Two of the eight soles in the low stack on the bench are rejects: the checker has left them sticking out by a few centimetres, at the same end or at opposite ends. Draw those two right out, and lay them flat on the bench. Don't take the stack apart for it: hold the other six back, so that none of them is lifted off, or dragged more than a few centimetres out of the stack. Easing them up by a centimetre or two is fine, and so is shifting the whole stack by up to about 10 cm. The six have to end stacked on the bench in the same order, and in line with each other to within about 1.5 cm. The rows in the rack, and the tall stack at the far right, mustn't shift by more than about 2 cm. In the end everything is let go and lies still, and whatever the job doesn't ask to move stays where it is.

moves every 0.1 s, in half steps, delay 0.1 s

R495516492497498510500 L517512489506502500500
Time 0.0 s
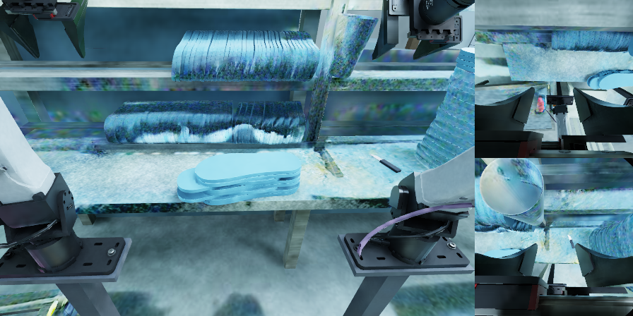C533 R585524392494555583600500507087 L408525381496589545600501507087

R489532485496498522500 L534524479514506499500
R482548477494496531500 L555532465520506498494
R472548474497494536500 L567522465530508498494
R466534477501492536500 L562514473532504497500
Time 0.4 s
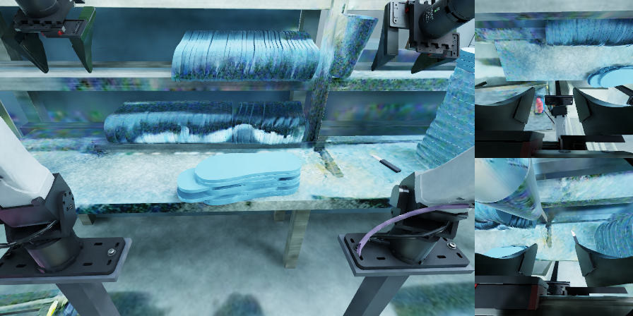C533 R585532389490560580599509505087 L414532376499589546600500503084

R462532481505492536500 L559520479530502498482
R461532485505492536500 L559526483528500496483
R461536485505492536500 L561532479526500498490
R467518495506492530500 L541516487524496498500
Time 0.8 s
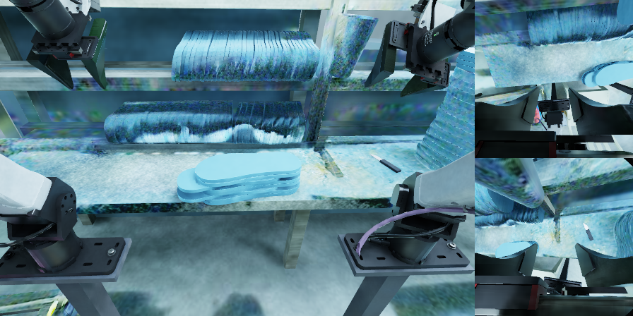C533 R582541385480561577596526505087 L425538370504583556600498496065

R466518497508494529500 L539514489526494498482
R464520497509494531500 L541520489526492496482
R461532491507494534500 L555534480526496496489
R469518494506494528500 L537520487522492496500
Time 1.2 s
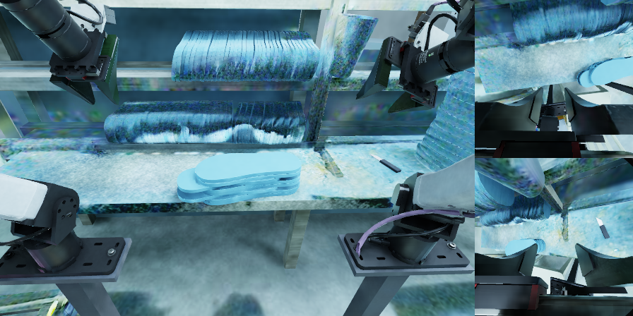C533 R577549382470558576592539505087 L435544365508578562600498491048

R466516499506494528500 L535518491524490496482
R462518499506494530500 L540520493526488496482
R457532495505494534500 L551534484528492496489
R464520497506494528500 L534518493526486494500
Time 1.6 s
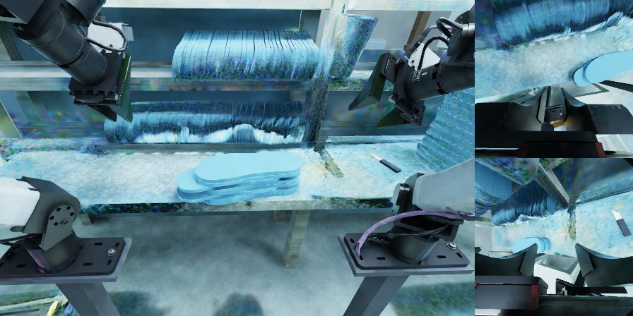C533 R573556380462556574586551505087 L444551360512573567599499484030

R462516503506494530500 L530516498527482492482
R458514505509494531500 L536518499529482490482
R452526504505494534500 L549532488529488490490
R460514503506494528500 L532518497525486490500
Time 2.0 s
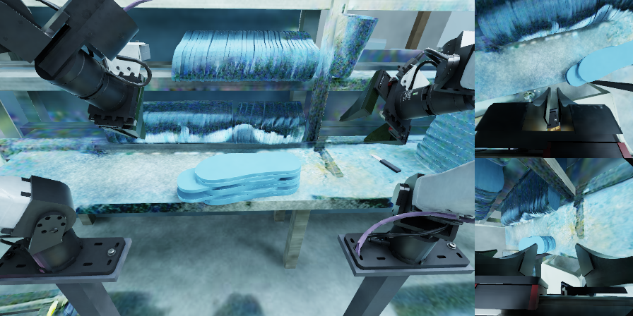C533 R569564379455552573578563503087 L453558355514568572598500481013

R458508507508492527500 L532516501527482488488
R459506511508494529500 L538520503527484488488
R452516508505492534500 L554536492527490490500
R460508507504494528500 L538526499523488492500
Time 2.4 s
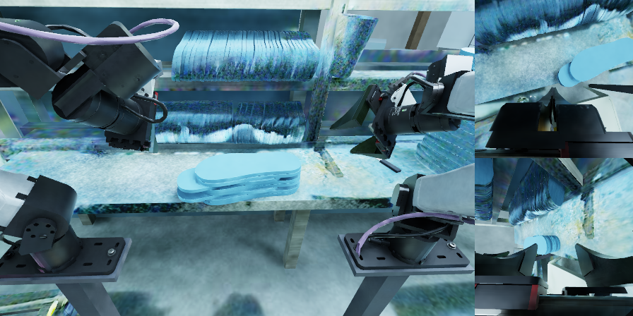C533 R563570379449547572569572503087 L460564351517561578598499479000

R467500511506494526500 L540522501525488488500
R467498513508494525500 L546524500527490486500
R465504511504494530500 L556534494529496486500
R469498509506494524500 L542522499525494486500
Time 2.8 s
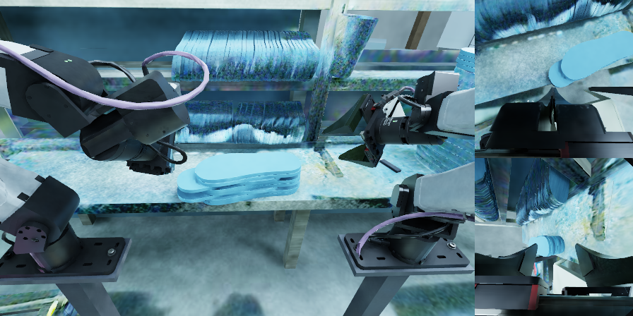C533 R559575379443541571561580502087 L468571348518554582598500478000

R475488510508494521500 L544522500525494486500
R479484510510494519500 L552524502527494484500
R477488508508492521500 L560538497529498488500
R478490504505492518500 L544526500525498488500
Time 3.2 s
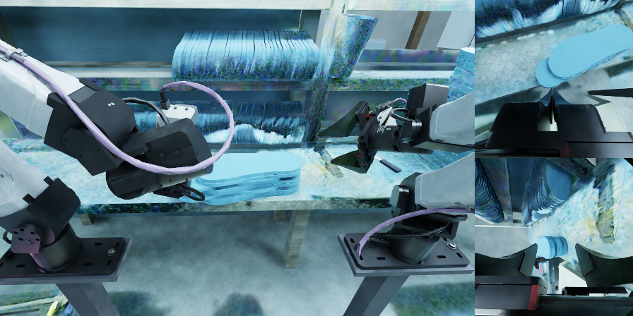C533 R556577380440537570553585500087 L477580346520548586597502476000

R482484501507492513500 L546522502527498484500
R488478501509494507500 L550522504527498482500
R490482499506494506500 L548534504527500488500
R490488497504494506500 L535522505523500488500
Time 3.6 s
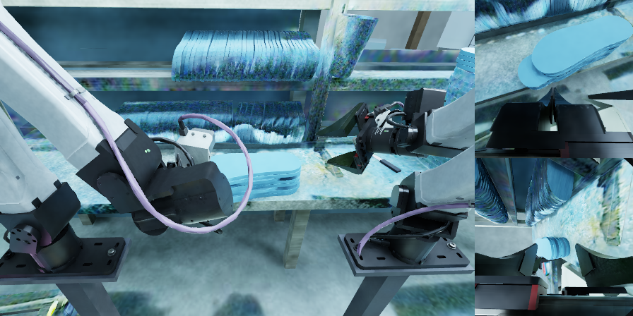C533 R555577381438534570549587501087 L484588345523540589597502475000

R490488495504492504500 L531510510523500488500
R490488495504492504500 L527506510523500490500
R490490495504492504500 L521512510522502494500
R490490495504494504500 L515510511520502496500
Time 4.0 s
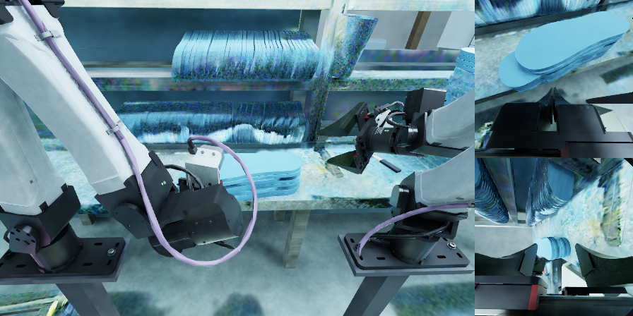C533 R555577381438534570548588501087 L489594345526533591596499473000

R490490495504494504500 L513502509518500497500
R490490495504494504500 L509494507516498497500
R490490495504494504500 L503494510516498497500
R490490495504494504500 L499498512516498499500
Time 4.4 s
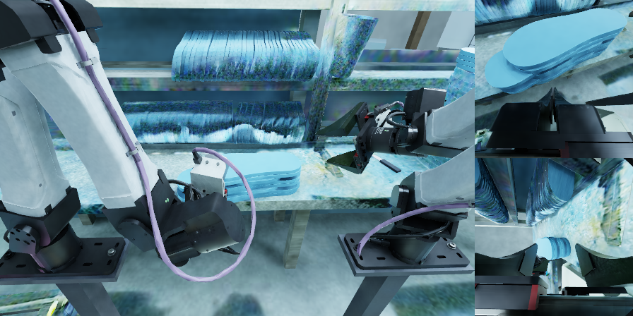C533 R555577381437533570548588501087 L492597346528529591596498471000

R492490497504494504500 L495504512518498503500
R492492497504494504500 L495504514518498503500
R494492496504494502500 L495498514516498501500
R494494496 L495492512512496499500
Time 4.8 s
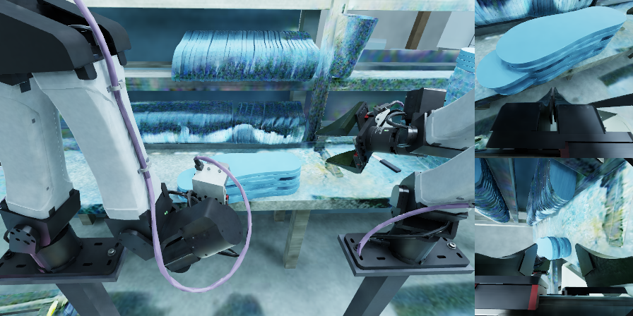C533 R555577381437532570548588503087 L493599346530525592595500469000

R494494496 L495486508510496497500
R494494496 L493488509508494499500
R494494496 L487492509508494503500
R494494496 L485494509508494505500
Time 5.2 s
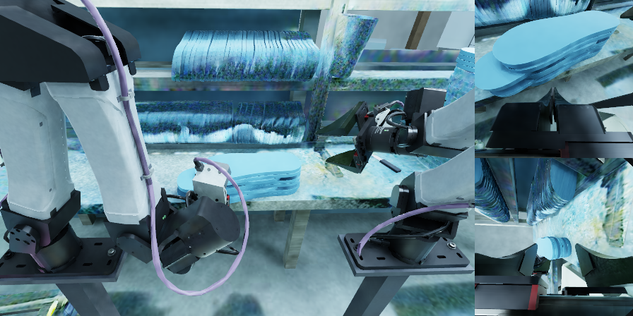C533 R555577381437532570548588503087 L494599346532523592594498467000

R494494496 L483494509508494505500
R494496496 L483496509508492505500
R496496498 L481496510508492505500
L483496509508492505500
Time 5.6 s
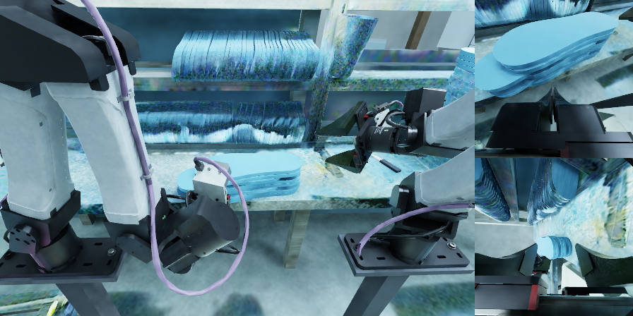C533 R554576381435532569547588504087 L494598346532522592594497467000

L483498509506494506500
L483498507506494506500
L483498507506494506500
L483498507506494506500
L483498507506494506500
L483498507506494506500
L485498507506494506500
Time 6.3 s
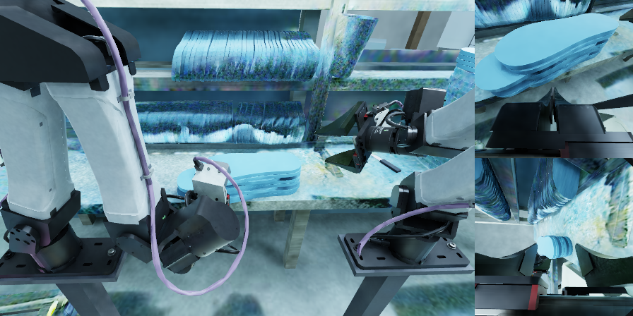C533 R554576381435531569547588504087 L494598347532522592595498468000

L486500505504496506500
L490502505502498506500
L492504503502498506500
L492504503502498506500
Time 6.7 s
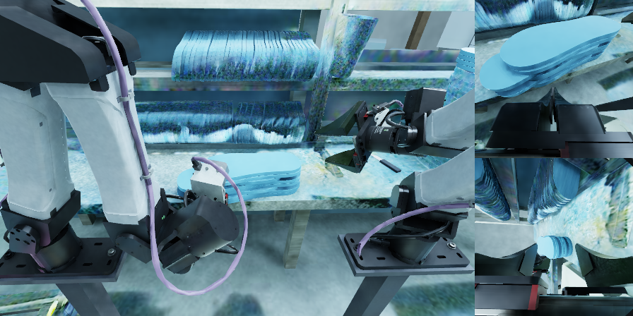C533 R554576381435531569547588504087 L493598347530520593595498470000

L494504502
L494504502
L496504502
L496504500
L496504500
L501504508
L507506513
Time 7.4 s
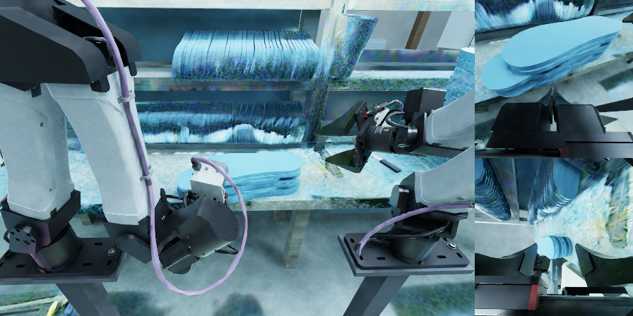C533 R554576381435531569547588504087 L493598347530520593595499470000

L511506515
L518502519
L524498520
L526498520498504496500
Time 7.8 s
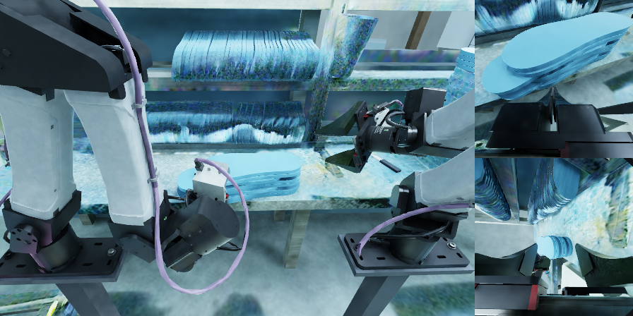C533 R554576381435531569547588504087 L492599350527519594596503472000

L528498520496506494500
L528496518496504494500
L526492520496502494500
L524490520
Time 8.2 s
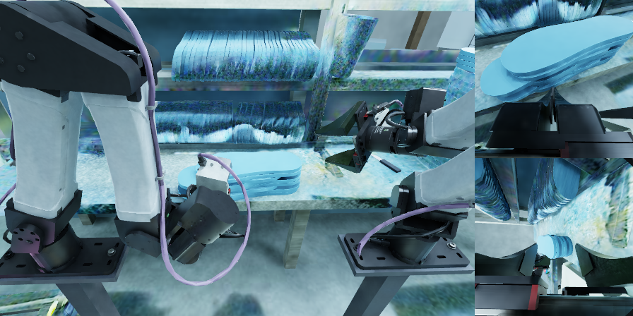C533 R554576381435531569547588504087 L492599353526519595596503473000

L524486522498500496500
L524484520498500494500
L524484526497496492500
L525482534497494490500
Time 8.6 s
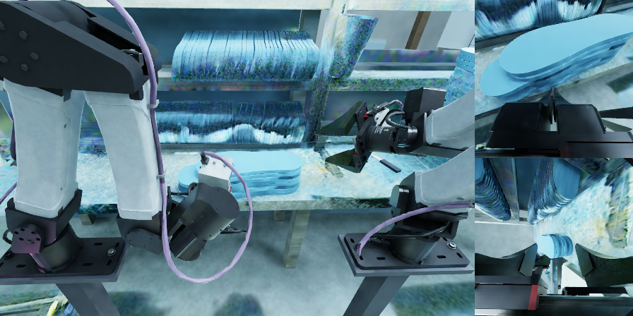C533 R554576381435531569547588504087 L493599354526520594596506472000

L525482540497490490500
L524482548499488490500
L520482555499484490500
L500500500500500500500
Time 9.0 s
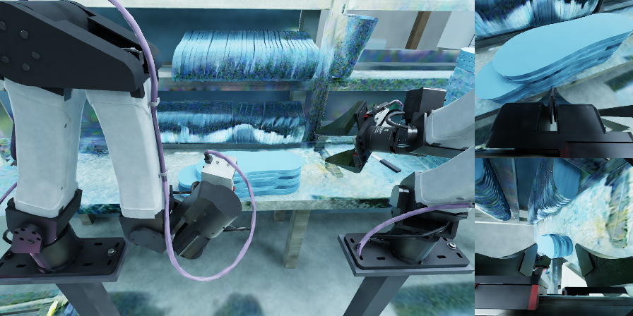C533 R554576381435531569547588504087 L494599354528521594595505471000

L500500500500500500500
L490500495
L490500495
L490500497
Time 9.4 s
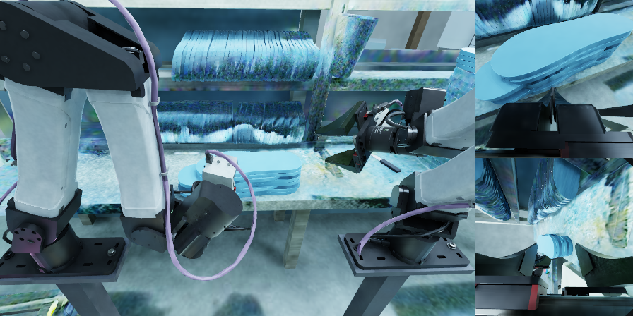C533 R554576381435531569547588504087 L495599354528521594596505471000

L492500499
L496500498
L496500498
L496498498
L496498498
L496500498
L496500498
L496500498
L496500498
L496498498
L496498498
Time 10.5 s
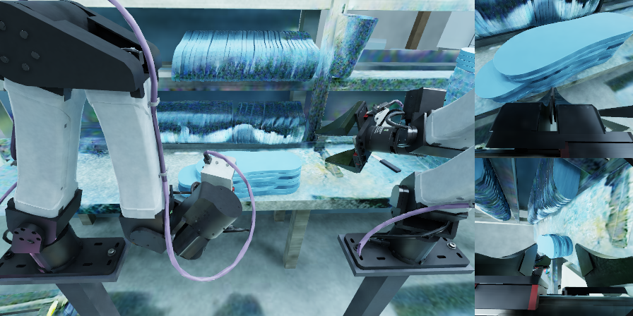C533 R554576381435531569547588504087 L494599354527521594596505472000

hold
hold
hold
hold
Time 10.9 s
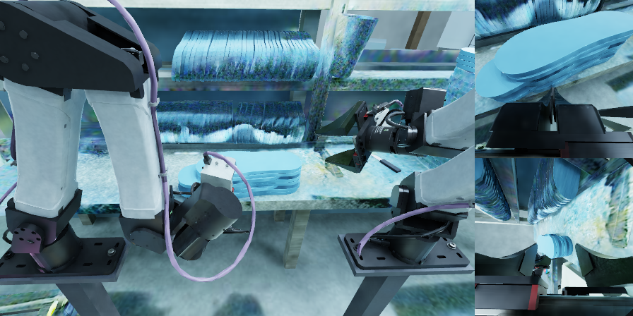C533 R554576381435531569547588504087 L494599354526521594596506472000

hold
L502496498
L502496500
L504496500
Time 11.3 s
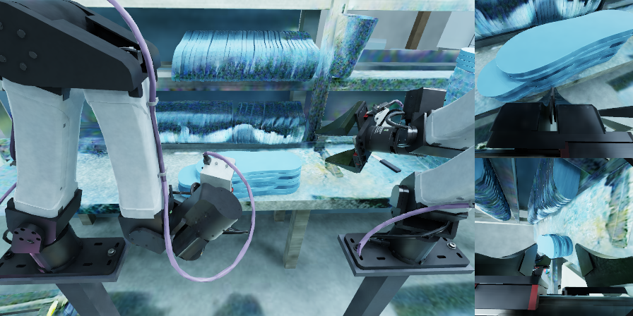C533 R554576381435531569547588504087 L493599354526521594596506472000

L504496498
L510494497500500496500
L516490497500500494500
L518490497499502492500
L526488498499502490500
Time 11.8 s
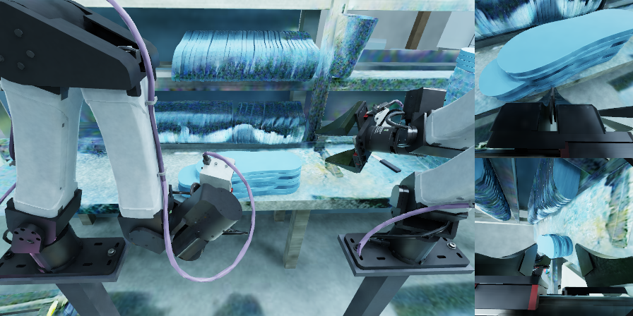C533 R554576381435531569547588504087 L493599354525521594596507473000

L532488499499502488500
L536486499499502488500
L538486501499502486500
L538488503499502486500
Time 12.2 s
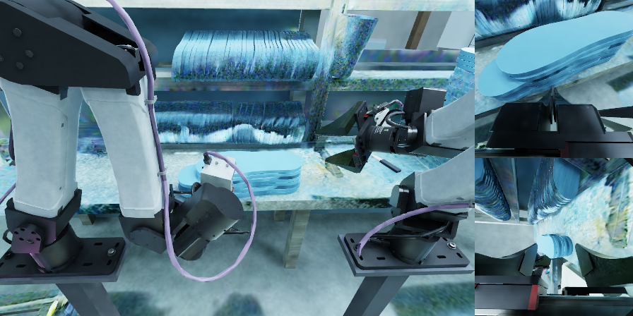C533 R554576381435531569547588504087 L494599354526521594596506473000

L532490501499502488500
L530492502499502488500
L528492502499502488500
L526492502499502490500
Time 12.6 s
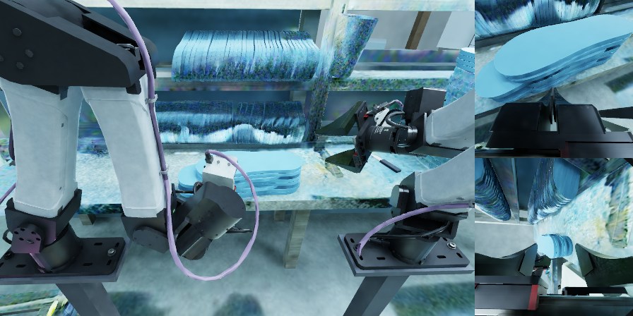C533 R554576381435531569547588504087 L495598354526521594596504473000

L526494502499502490500
L526494502499502490500
L526494502499502490500
L526494502499502490500
L526494502499502492500
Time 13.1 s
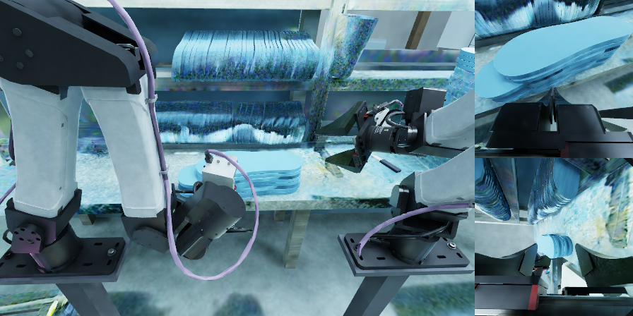C533 R554576381435531569547588504087 L495598354526520594596504473000

L524496502499502492500
L524496502499502492500
L524496502499502492500
L524496502499502492500
L524496502499502492500
L520498500500502494500
L512502499
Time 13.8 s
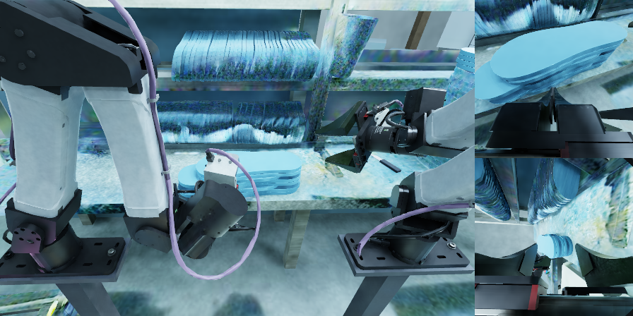C533 R554576381435531569547588504087 L497597354527519594596500472000

L506502500
L504504500
L504504500
L504504500
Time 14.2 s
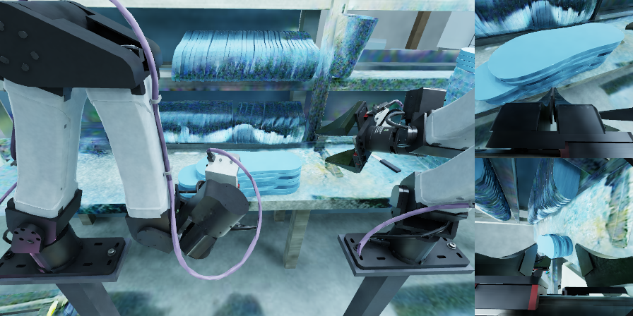C533 R554576381435531569547588504087 L498597354527519594596499472000

L504504500
L504504500
L504504500
hold
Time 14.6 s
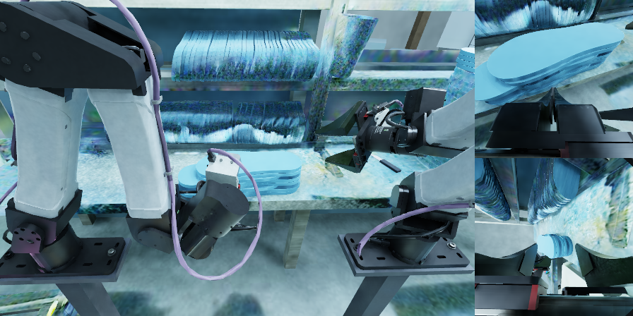C533 R554576381435531569547588504087 L498597354527519594596500472000

hold
hold
L502504502
L502504506
L505506508
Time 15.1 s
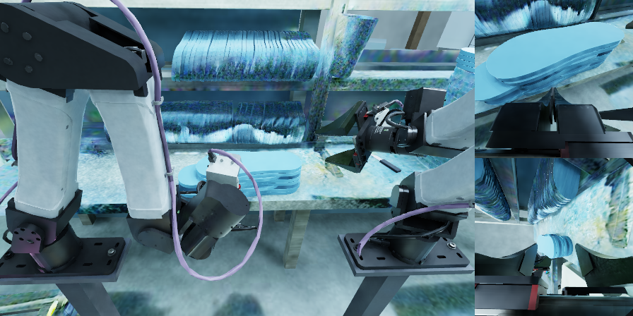C533 R554576381435531569547588504087 L498597354527519594596500472000

L505506510
L505506510
L505506514
L504502520498498502500
